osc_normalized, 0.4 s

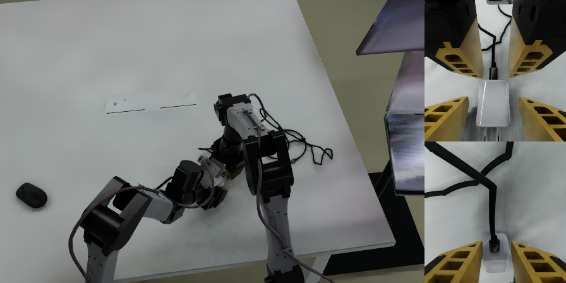R 378 -135 36, -20 18 -96, -75 -66 4, 28. L 350 -100 29, 53 -62 -58, -76 -66 0, 55. Camera -396 1 1326, 56 -7 -82, -13 -99 0

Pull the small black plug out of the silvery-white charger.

[-0.002, 0.004, -0.019, 0.000, 0.000, 0.000, 0.41, 0.012, -0.018, -0.018, 0.000, 0.000, 0.000, -0.15]
